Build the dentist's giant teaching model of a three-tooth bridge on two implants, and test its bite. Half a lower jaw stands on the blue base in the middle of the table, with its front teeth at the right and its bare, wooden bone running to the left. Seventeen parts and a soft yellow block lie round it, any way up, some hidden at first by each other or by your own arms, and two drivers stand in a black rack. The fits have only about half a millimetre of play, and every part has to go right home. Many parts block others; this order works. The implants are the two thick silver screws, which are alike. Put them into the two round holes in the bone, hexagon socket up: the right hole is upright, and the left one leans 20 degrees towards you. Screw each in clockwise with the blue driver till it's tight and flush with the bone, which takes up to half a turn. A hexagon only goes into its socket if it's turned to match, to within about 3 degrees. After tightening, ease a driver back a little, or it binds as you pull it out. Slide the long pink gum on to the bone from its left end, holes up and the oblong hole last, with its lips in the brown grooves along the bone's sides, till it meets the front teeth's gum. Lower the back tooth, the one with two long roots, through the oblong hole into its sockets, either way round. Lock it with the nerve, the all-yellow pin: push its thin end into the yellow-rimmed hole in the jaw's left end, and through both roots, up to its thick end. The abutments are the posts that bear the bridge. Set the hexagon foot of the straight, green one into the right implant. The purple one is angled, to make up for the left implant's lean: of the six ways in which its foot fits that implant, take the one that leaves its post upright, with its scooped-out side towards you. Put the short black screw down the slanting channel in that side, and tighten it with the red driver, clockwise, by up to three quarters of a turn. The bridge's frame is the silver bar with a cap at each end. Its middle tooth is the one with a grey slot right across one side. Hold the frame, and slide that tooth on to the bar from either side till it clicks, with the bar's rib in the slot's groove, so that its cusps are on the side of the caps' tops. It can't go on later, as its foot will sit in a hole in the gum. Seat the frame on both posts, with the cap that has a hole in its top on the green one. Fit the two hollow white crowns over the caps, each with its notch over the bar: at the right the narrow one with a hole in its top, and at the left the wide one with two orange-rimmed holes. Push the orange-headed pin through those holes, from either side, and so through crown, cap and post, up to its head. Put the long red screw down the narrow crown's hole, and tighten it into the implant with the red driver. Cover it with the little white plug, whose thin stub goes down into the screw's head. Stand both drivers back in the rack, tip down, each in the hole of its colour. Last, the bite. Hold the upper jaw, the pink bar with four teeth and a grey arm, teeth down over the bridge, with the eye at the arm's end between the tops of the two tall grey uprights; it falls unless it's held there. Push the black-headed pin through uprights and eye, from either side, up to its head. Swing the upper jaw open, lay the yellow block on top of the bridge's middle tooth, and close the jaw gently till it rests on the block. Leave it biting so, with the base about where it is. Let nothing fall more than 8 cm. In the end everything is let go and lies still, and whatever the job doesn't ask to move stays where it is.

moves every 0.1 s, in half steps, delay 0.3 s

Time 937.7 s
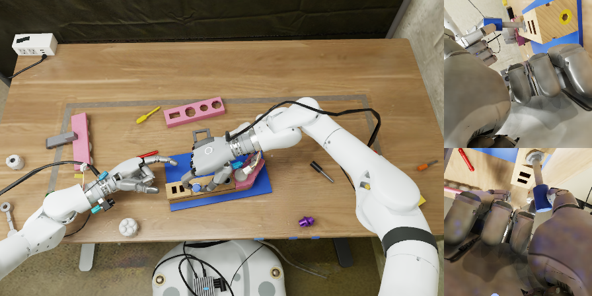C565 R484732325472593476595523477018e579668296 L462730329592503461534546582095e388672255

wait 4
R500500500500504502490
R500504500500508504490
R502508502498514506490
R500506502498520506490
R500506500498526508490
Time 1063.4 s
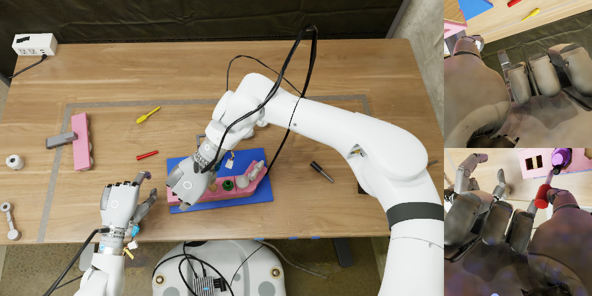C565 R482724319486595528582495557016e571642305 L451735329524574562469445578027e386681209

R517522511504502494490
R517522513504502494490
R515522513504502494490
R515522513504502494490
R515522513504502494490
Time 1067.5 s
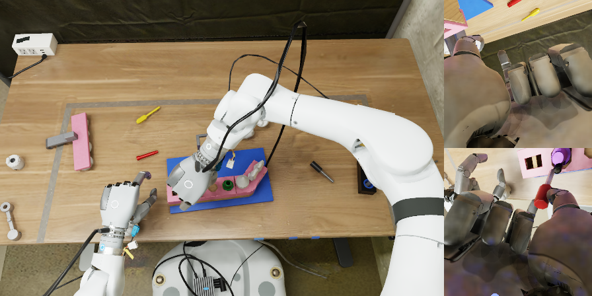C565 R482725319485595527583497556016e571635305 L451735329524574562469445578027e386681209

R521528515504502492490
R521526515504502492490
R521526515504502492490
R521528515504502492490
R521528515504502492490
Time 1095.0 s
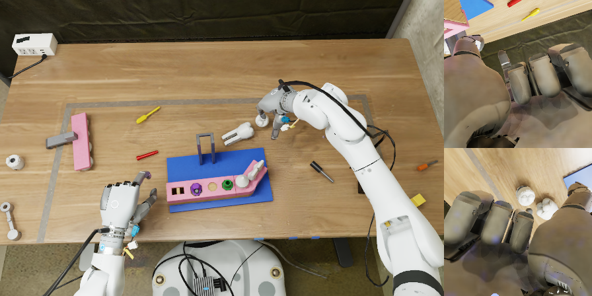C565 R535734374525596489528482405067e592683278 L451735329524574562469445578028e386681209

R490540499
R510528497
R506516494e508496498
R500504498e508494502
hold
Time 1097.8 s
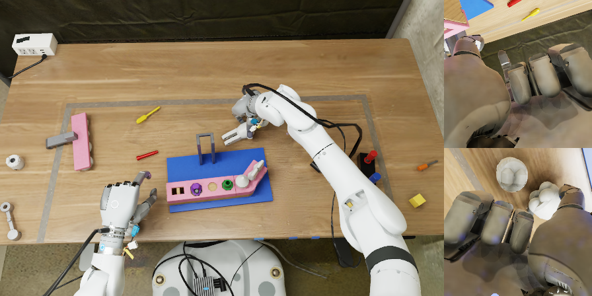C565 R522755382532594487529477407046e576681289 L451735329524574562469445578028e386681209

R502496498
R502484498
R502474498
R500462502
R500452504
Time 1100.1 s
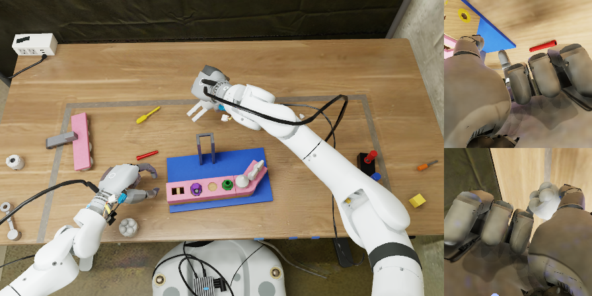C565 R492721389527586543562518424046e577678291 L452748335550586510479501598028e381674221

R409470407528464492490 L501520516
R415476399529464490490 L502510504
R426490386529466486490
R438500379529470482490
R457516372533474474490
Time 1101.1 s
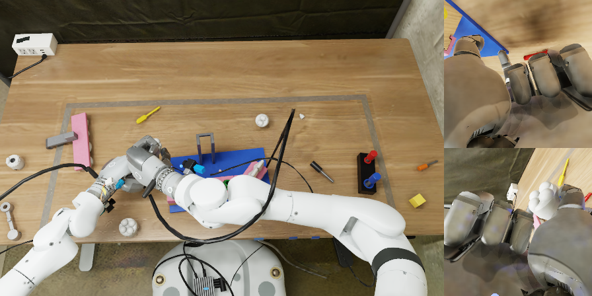C565 R457709345506543590596523482046e578684286 L451752341553585503481509598028e384680226

R548526461531504482490
R538530472523504487490
R521538483510500493490
R507546490
R500528498
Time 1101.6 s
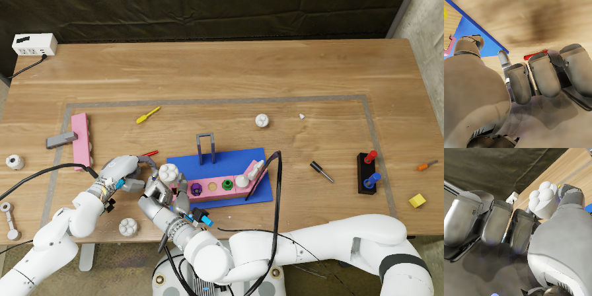C565 R468715328512504599599502488046e582689280 L451753341553584503481509598028e385680226

R500512498
hold
hold
R498504498502502500490
R498510498
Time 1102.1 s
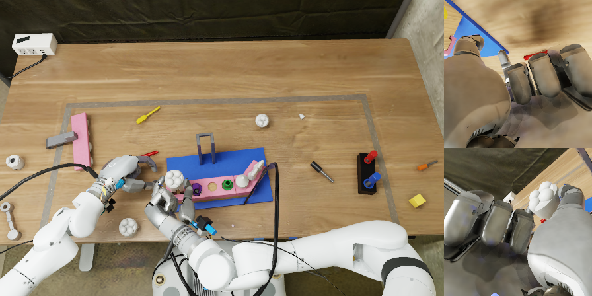C565 R470721327512501599599500488046e583690278 L451753341553584503481509598028e385680226

R498514498
R498512498502500502490
R498506498
R498504496
hold
hold
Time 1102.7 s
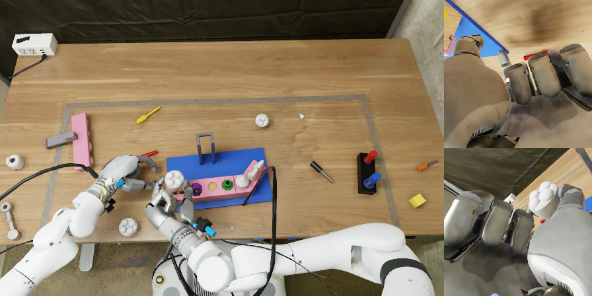C565 R470723327513500599599501487046e583691277 L451753341553584503481509598028e385680226

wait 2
R500502500
R500504500
R500508500
R500508500
R500508500
R500508500
R500508498
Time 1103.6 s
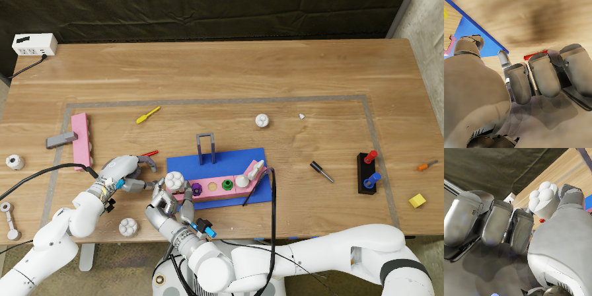C565 R470724327513499599599501487046e583692276 L451753341553584503481509598028e385680226

R498508498
R498508500
R500508500
R500510498
R500514498
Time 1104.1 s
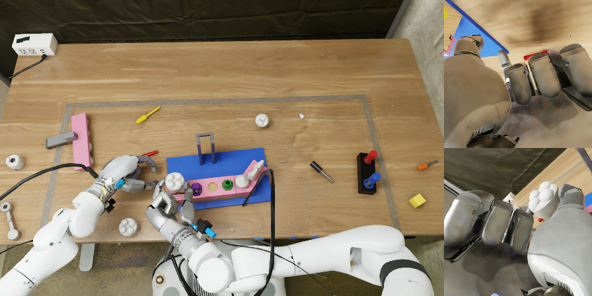C565 R470726327513499599599501487046e583692276 L451753341553584503481509598028e385680226

R500514498
R500514500
R498516500
R498514498
R500514498
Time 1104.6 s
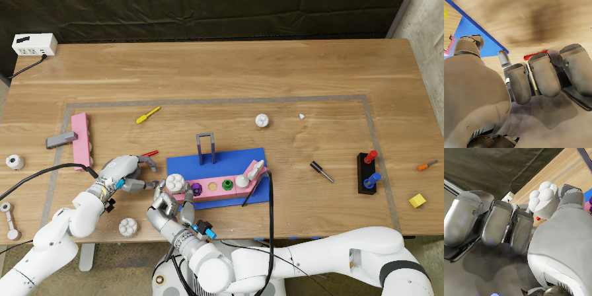C565 R470729327513499599599501487046e582693275 L451753341553584503481509598028e385680226

R500514500
R500514500
R500514500
R500514500
R500500500
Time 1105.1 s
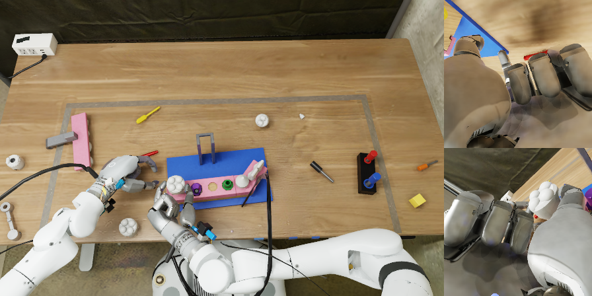C565 R470732327513500599599501487046e582694274 L451753341553584503481509598028e385680226

R500500500
hold
hold
hold
hold
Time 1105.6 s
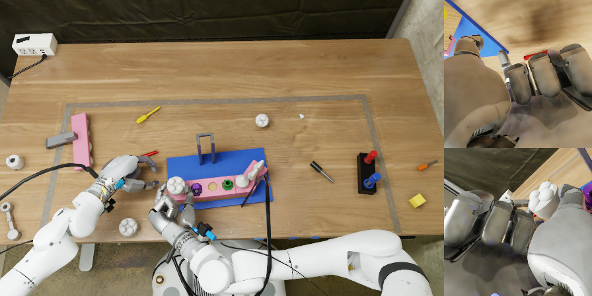C565 R470734327513500599599501487046e582694274 L451753341553584503481509598028e385680226

hold
R500504500
R500506500
R500506500
R500506500
R500508498
R500510498
R500510500
R500510500
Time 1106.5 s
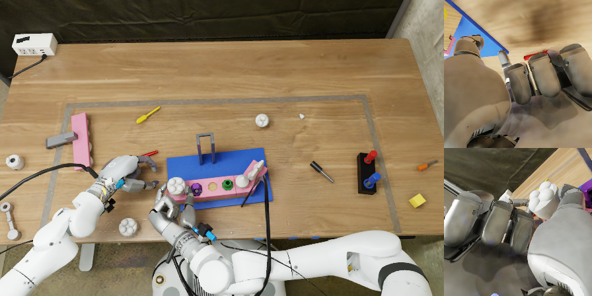C565 R470735327513500599599501487046e582694274 L451753341553584503481509598028e385680226

R500508500
R498508500
R498508500
R500508500
R500508496498500500490
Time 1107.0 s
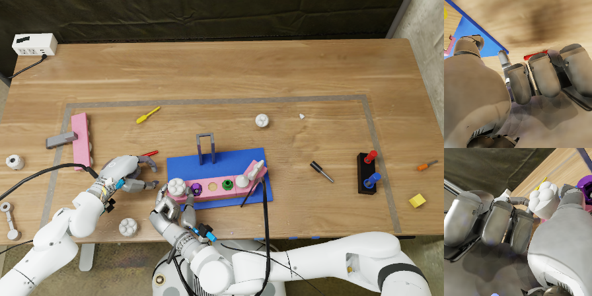C565 R470737327513500599599501487046e582695273 L451753341553584503481509598028e385680226

R504506494494498496490
R506506492492498494490
R506506494494498496490
R500508502
R493512510
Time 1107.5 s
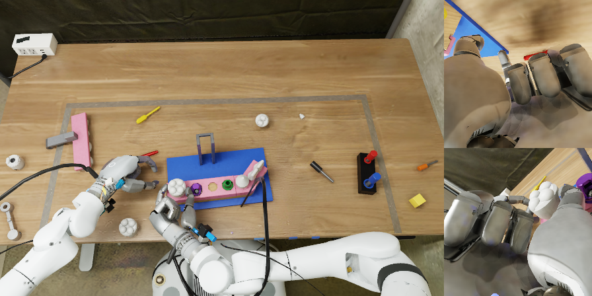C565 R470737326513501599599500487046e582695273 L451753341553584503481509598028e385680226

R496512508
R500500500500500500490
R500500500
hold
hold
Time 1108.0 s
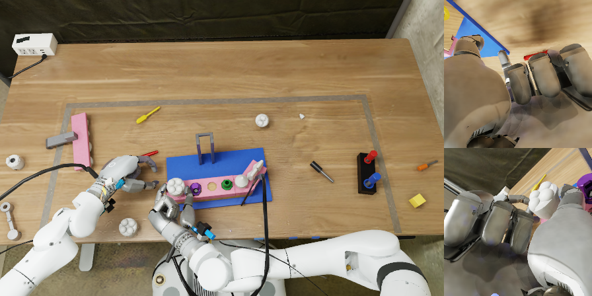C565 R470737327512501599599499488046e581695274 L451753341553584503481509598028e384679226

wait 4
R500502500500500500519 L482482505500498500500
R500502500500500500519 L464466508500494502500
R500502500500500500515 L446452533502484504500
L441448551504478504500
R498498494 L442444575506472504507
R499496490 L443444595506468504507
R497492484 L456450614508466504500
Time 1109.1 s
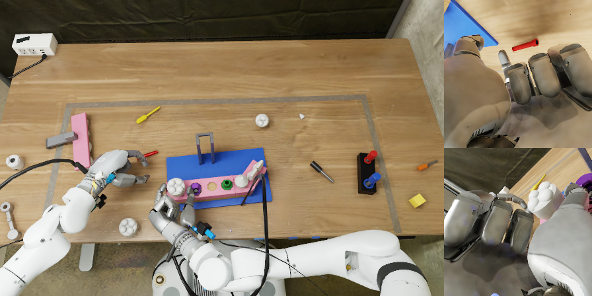C565 R470738327512502599599499488057e581695274 L443747345552585506473510596028e383676227

R497492480 L465460622508464504500
R496488470 L480486621506464502500
R496486462 L492502618506466502500
R495490474 L503522596504472500500
R497498490 L508532579504476500500
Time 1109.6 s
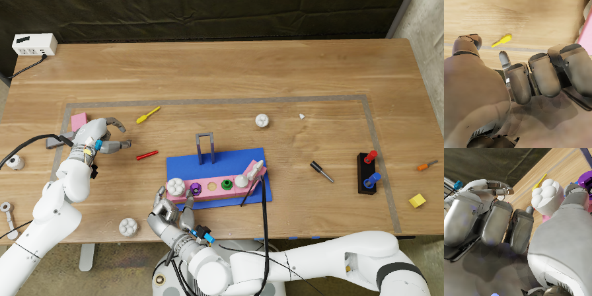C565 R469737325512502599599499488057e581695274 L430738367543587523448504585033e387681235

L512540547502486500500
L519542523
L508526508
L500510502
hold
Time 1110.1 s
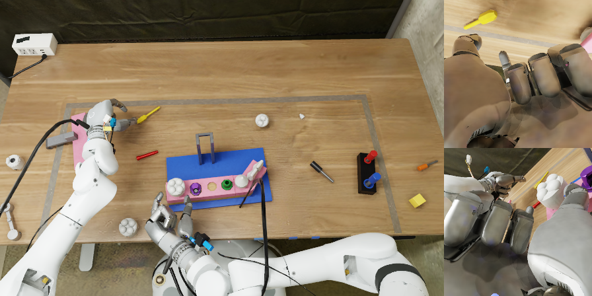C565 R468735320512502599599499488057e580696273 L428744388535587535429500571033e403691253

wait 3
L506514506500506500500
L509530511500510500500
L511546513500510502500
L513550513500510502500
L513546511498506500500
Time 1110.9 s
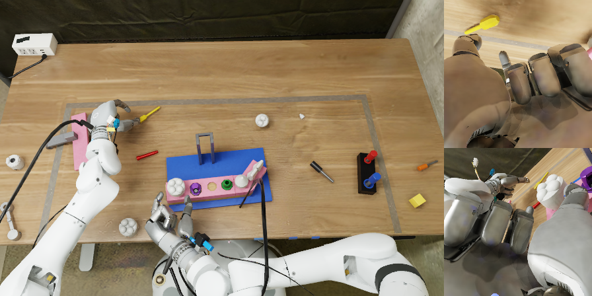C565 R469735320512502599599499488057e580696273 L430748390536587535431500573033e405692254

L510538509
L510528507
L510522505
L506512502
L502504502
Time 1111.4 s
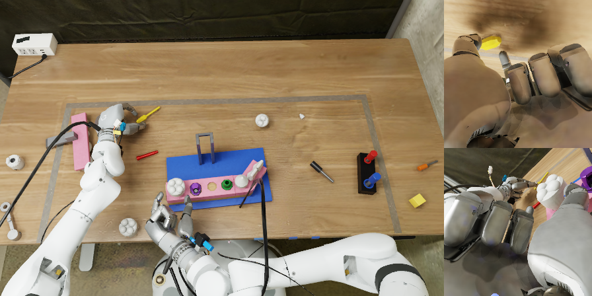C565 R469735320512502599599499488057e580696273 L433759393538587532435500576033e409693258

L502502500500500500465
L502502500500500500465
L502502498500500500491
L500502498500500500492
L500502498500500500492
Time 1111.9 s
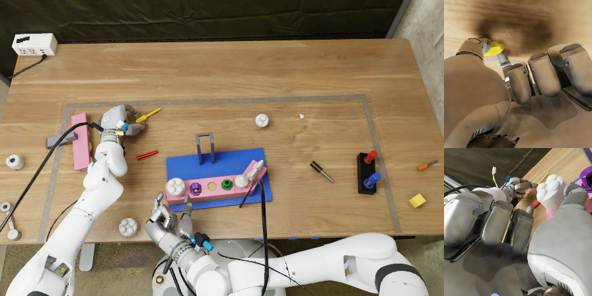C565 R469735320512502599599499488057e580696273 L434761393538587532435500576012e411693259

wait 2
L500498498
L502492498
L500482500
L500474500
L498462502
L498454500
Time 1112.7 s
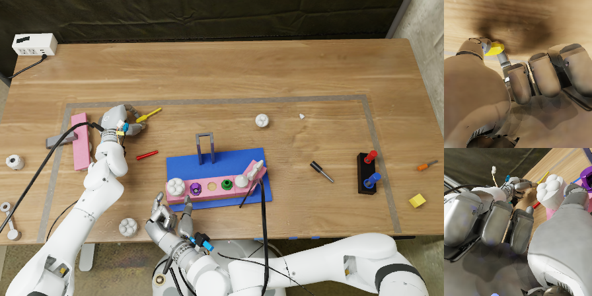C565 R469735320512502599599499488057e580696273 L434760393537587532435500576011e411693259

L498468500
L498488500
L500500498
hold
hold
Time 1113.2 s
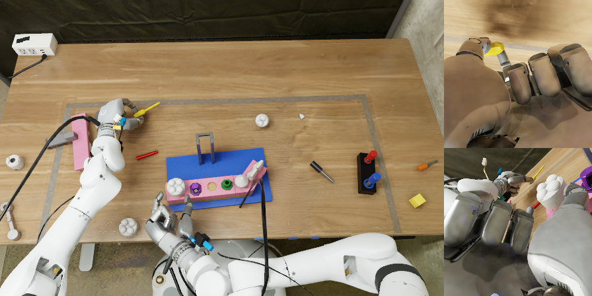C565 R469735320512502599599499488058e580696273 L434752394537587533435499576011e407691258

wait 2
R495500476 L495492476492508498492
R493498450500498498500 L493484452486514493492
R470498426499482488500 L478478427484518493492
R454496419499470478500 L475482411482520493492
R436488430501460474500 L468490390480520495492
R423482438504456470500 L466494378478522495492
R426478458504458470500 L467502372478522495492
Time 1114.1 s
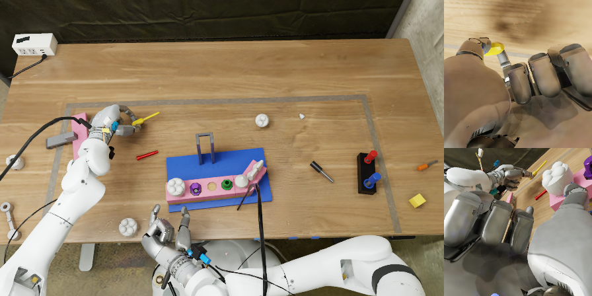C565 R466735310506501600600493495058e577697273 L433749382545587519444511582011e398687251

R425476470503458472500 L469508370480522495492
R441474485505464476500 L477518367478522493492
R452476493505470480500e458458542 L483524365476524493492
R468484496503478486500e470466530 L499532376474524495492
R478490497503484488500 L512536388474524495492
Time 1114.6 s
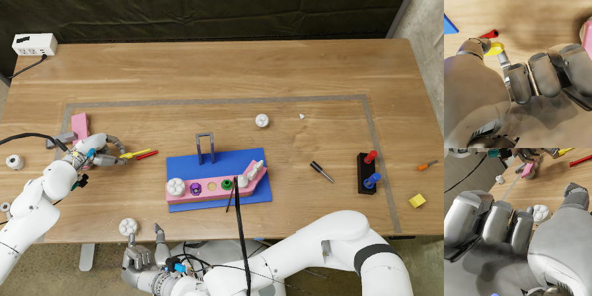C565 R450734296472504596591468528058e566691283 L428748355553585496461529587011e383675236

R490496499502490492500 L534530422480518493492e503512484
R494496502 L543528448486514495492e511532491
L547512478494506496492
L546502498
L528498503
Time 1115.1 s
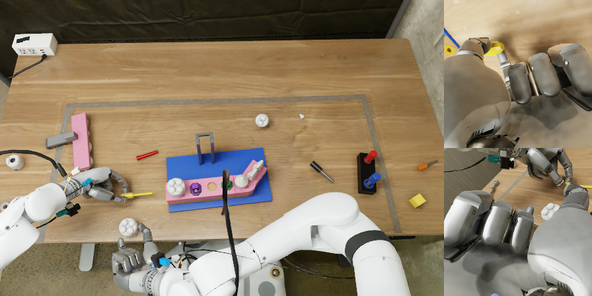C565 R443731294455506589579456543058e559683290 L430755327554578467481549585011e378667228

L514498503
hold
hold
hold
hold
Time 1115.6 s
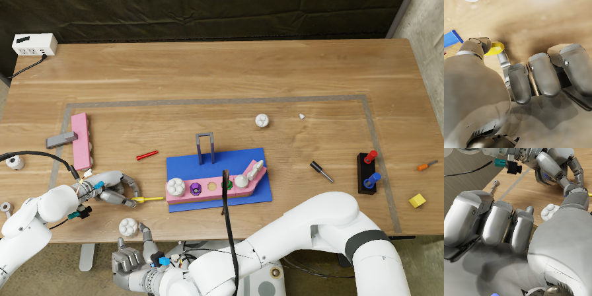C565 R442731295455506589579456543058e559682291 L438756324554576464484551584011e380671228

hold
hold
L506500502
L512502503
L514500503500498500492
L510498501
L504498500
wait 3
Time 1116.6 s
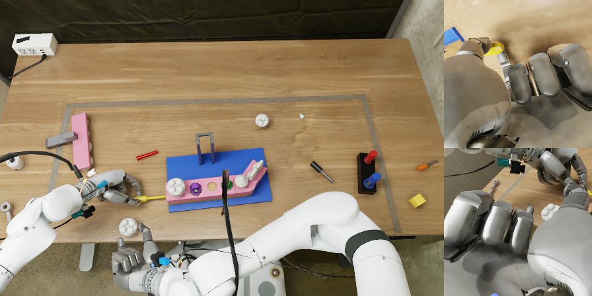C565 R442731295455506589579456543058e559682291 L440756325554576465483551584011e381672228

hold
L504500500
L506500500
L506500500
L506500500
L506500500
L506500500
L506498500e506514496
L506500500e506514494
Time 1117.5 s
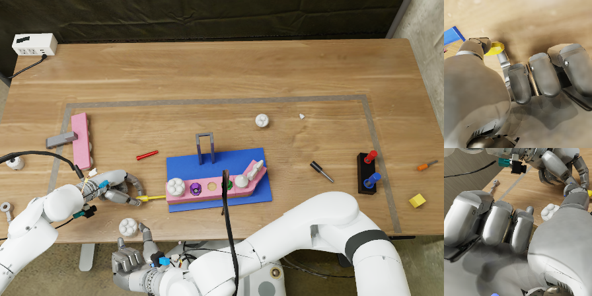C565 R442731295455506589579456543058e559682291 L441756325555576465483551584011e381673228

L508498500
L508498498
L512498501
L516498501
L516498501
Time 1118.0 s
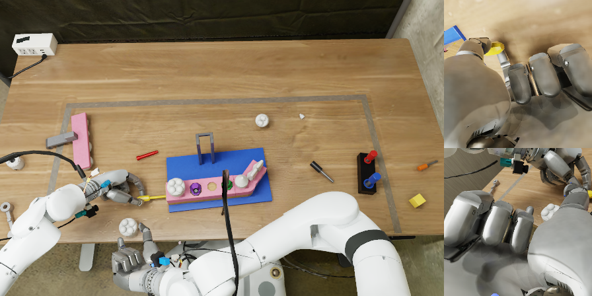C565 R442731295455506589579456543058e559682291 L442757325555576465483551584011e382675228

L516498501
L518498501
L516498501
L516498501
L516498501
